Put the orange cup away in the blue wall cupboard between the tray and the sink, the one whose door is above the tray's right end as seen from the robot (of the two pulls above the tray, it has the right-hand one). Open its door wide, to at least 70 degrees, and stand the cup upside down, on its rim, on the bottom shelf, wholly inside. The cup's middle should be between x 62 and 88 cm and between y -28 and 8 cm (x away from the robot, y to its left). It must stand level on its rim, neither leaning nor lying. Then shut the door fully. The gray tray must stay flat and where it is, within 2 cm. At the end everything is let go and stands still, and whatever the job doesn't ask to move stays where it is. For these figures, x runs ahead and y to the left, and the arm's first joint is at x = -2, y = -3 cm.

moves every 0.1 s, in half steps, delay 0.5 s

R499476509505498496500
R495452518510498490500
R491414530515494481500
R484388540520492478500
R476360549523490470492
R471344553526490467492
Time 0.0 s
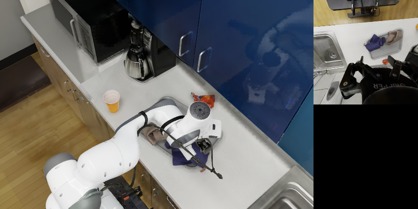C556 R540828421506598517441489580088e437749342

R467334555527488465486
R465332554528488463493
R465332554528488463487
R466334552527488465493
R467336550528488466487
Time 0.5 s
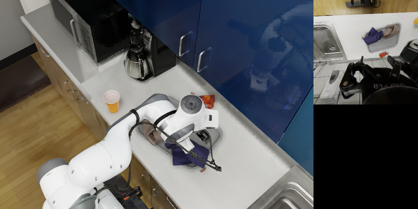C556 R540809428519594528436491576080e432751337

R467336550528488466492
R468344546527490468486
R468354543525490471492
R471372538523490474495
R473388535520492478500
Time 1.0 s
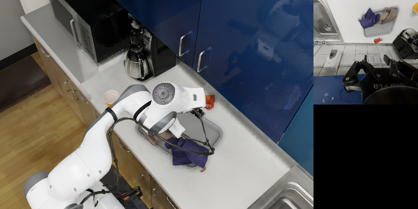C556 R535776438538581545428495570064e424755331

R479410530517492483500
R482424526515494486500
R487452518508494491500
R491474513505496496500
R493490510
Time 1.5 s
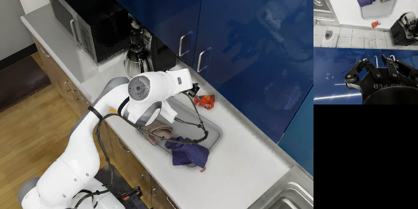C556 R530749445550563559424499565050e421757328

R496496509
R496498509
R496498509
R496498509
R498500506
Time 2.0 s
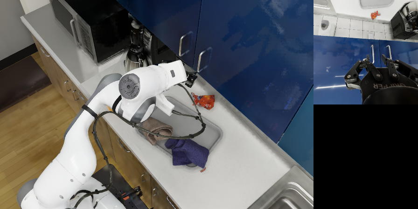C556 R529740447553557563423500564051e421757328

R499500504
hold
hold
hold
hold
hold
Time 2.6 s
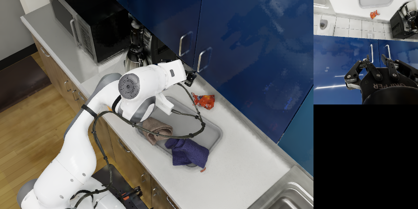C556 R528740448552556564423500564051e422757328

R519512518
R537524538
R550538554500500500495
R556548563500500500495
R551546560500500500491
R542542551500500500495
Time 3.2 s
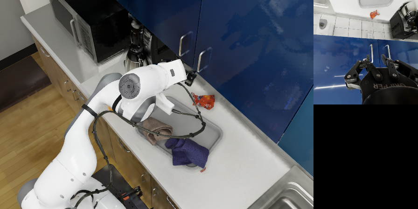C556 R528740449552556564422500563051e423756329

R528530537500500500492
R519520525
R508510513500500500488
R501502506500500500492
R499498502500500500493
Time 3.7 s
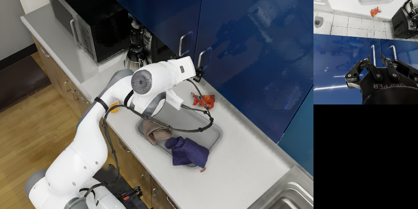C556 R538747459552556564423500563040e428753334

hold
hold
hold
hold
hold
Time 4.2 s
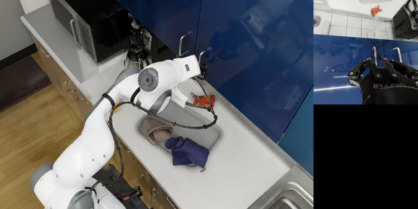C556 R540750462552556564423500563028e431751337

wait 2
R498500499500500500472
R498500499500500500472
R498500499500500500475
R498500499500500500486
R498500499500500500493
R498500499500500500493
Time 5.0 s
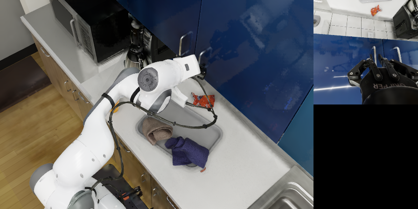C556 R540750462552556564423500563026e431751337

R498500499500500500493
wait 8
R491500492500498500493
R483500483500496500493
R469500471500492500493
R456500458500488500493
R443500441500484500493
R432500429500482500493
R424500413502480501493
R420500401502478501493
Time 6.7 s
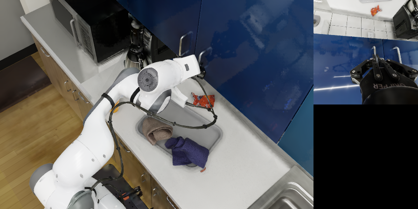C556 R540750462552556565422500563008e430752336

R417500384502474501493
R415500373503472499493
R418500358503470499493
R424500350504468501492
R433500344506468499492
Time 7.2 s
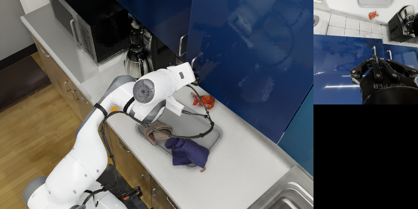C556 R530750452545557569416501555008e426757325

R441500342506468499492
R454502342506470499492
R463502343506470499492
R475502344504470501492
R483502345503470499492
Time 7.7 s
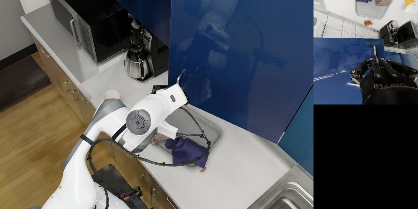C556 R516750428531558575408500538008e421770306

R492502346500470500492
R501502347497470501493
R512502350496468499493
R518502352496468499493
R525502359494470501493
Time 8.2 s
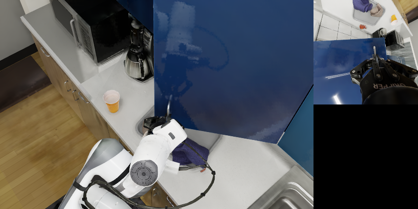C556 R509750399516555582402500520008e420786292

R530502365494472501493
R534502377494476501493
R536502389494478501493
R535502400494480501493
R534502412492482502493
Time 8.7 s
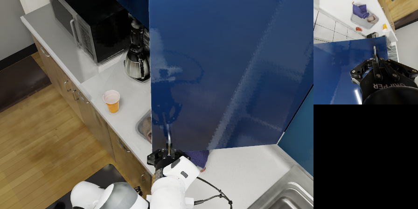C556 R511750372501554584400500501008e427793285

R532502422492486502493
R530504433490488500493
R525504442490492500493
R523504450490494500493
R516504463490498500493
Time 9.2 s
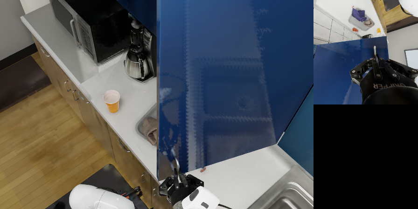C556 R517749354488552585401501486008e439794282

R512504472490500500493
R508504478489502502493
R505504482490502500493
R506504485490502500493
R505504486490502500493
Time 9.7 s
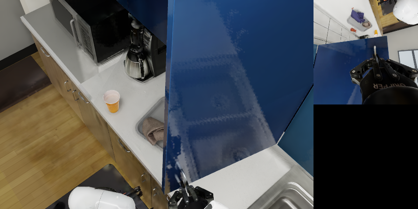C556 R521750346482552584402501479008e447794282

R504502488492502502493
R501502491494502501493
R500502493
R499502494
R499502494
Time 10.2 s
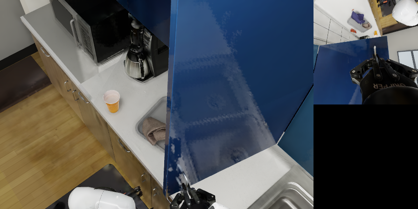C556 R522750344483554582402501479008e449793282

R498502496
R498502496
R498502496
R497502498
R497502498
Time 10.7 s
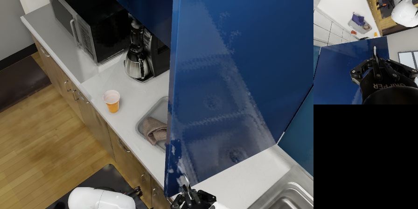C556 R522750344483556581402501479008e449791283

R497502498
R497502498
R497502498
R497502498
R497502498499500502522
R497502498499500502522
R497502498499500502521
R504498505502502501511
R508498510
R508500510
R508500510
R508500510
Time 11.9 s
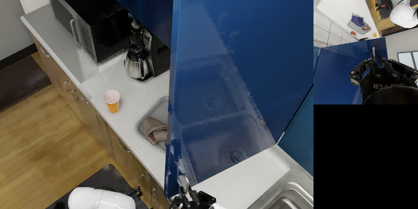C556 R521750342482557581402500479028e449791283

R508500510
R506500509
R505500506
hold
R504488483500500500507
R508476464500500500507
R484478443498508503506
